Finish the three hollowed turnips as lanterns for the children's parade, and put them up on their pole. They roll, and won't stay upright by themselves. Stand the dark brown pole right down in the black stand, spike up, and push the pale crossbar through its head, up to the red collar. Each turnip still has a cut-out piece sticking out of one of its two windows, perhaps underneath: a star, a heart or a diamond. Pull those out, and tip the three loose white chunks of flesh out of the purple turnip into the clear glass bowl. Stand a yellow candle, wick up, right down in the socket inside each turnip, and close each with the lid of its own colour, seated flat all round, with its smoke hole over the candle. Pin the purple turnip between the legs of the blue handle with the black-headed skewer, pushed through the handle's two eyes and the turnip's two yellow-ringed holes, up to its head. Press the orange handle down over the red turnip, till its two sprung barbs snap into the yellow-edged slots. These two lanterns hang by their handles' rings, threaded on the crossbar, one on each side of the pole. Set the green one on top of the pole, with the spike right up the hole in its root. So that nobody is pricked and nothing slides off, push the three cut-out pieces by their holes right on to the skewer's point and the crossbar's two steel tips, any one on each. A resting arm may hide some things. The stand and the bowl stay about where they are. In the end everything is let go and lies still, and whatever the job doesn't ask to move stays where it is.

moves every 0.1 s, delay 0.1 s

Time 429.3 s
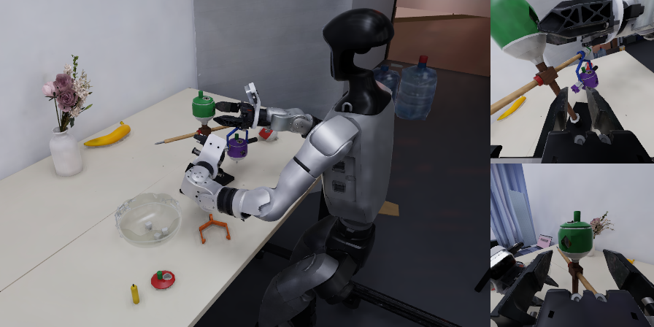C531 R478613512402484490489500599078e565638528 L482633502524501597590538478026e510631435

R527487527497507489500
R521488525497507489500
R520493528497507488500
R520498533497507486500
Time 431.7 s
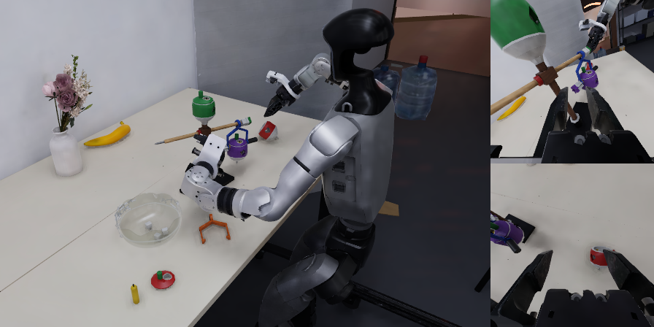C531 R515640569432572508520507598078e585611551 L482633502524501597590538478026e510631435

R511517527502503492500
R510514524503503494500
R510512521503502495500
R508510521503502495500
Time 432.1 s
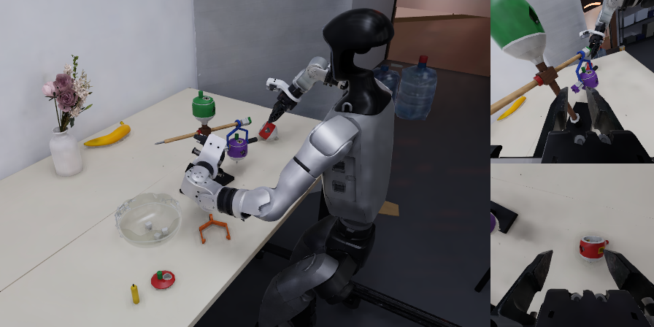C531 R518649575440580509521505598078e583609552 L482633502524501597590538478026e510631435

R507507519503502496500
R506505517503502497500
R504505513502502498500
R503502513502502499500
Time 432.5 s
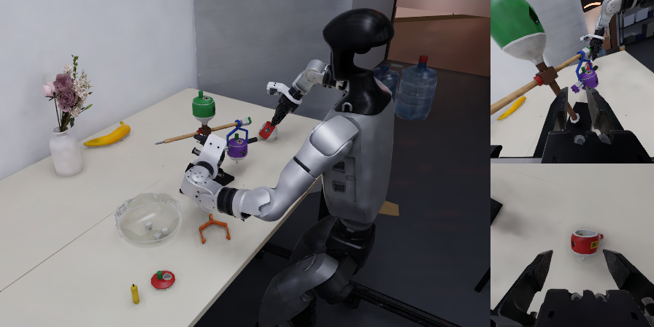C531 R521653578445583510521502598078e581608552 L482633502524501597590538478026e510631435

R503501513502502499500
R503501513502502499500
R502501512502502499500
R501500510
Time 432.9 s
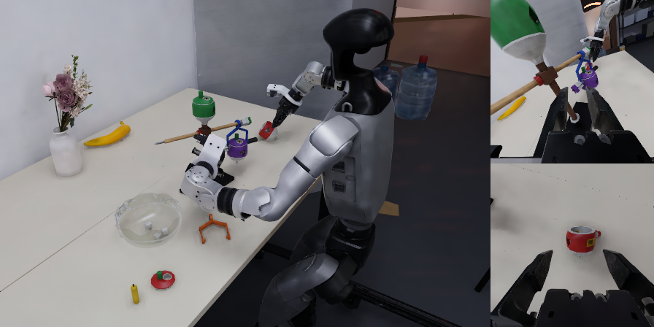C531 R522655580448585510521501598078e580609552 L482633502524501597590538478026e510631435

R501497509
R500495508
R500495507
R500494508502502501500
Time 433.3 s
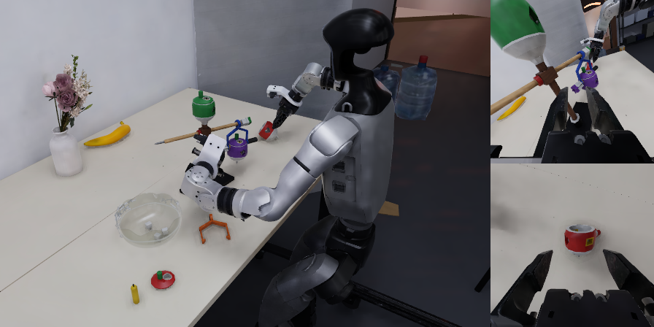C531 R522656581449585510521501598078e580609552 L482633502524501597590538478026e510631435

R499494507502502501500
R499494507
R500495507
R500495507
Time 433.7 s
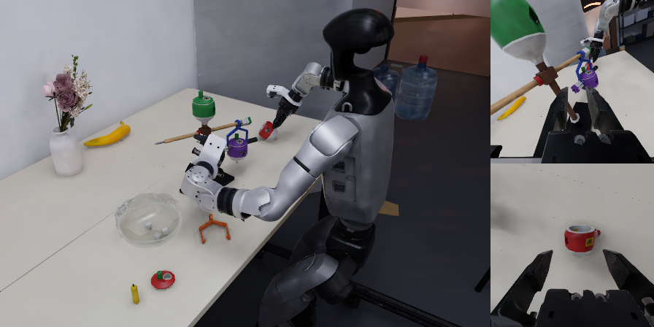C531 R522656581449585510521501598078e580609552 L482633502524501597590538478026e510631435

R500495507
R500495507
R500495507
R500495507
R500495507
R500495507
R500495507
R500495507
R500495507
R500495507
R499495505
R499496504
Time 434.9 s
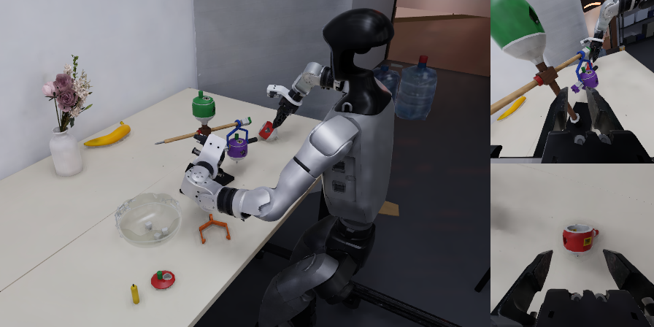C531 R522656582449585511522500598078e580609552 L482633502524501597590538478026e510631435

R499496504
R499496503
R499496503
R499496503
R499497503
R499496503
R499496503
R499497503
R499497503
R499497503
R499497503
R499497503
R499497502
R499497502
R499497502
R499506502501500502500
R499515503502500503500
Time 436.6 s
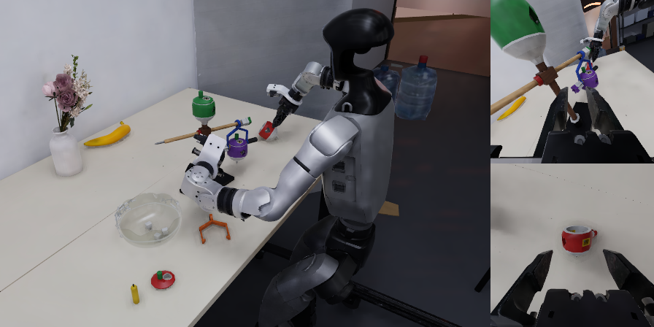C531 R522656582449585512522500597078e579609552 L482633502524501597590538478026e510631435

R496519504502501503500
R493516504
R495509505
R496508505
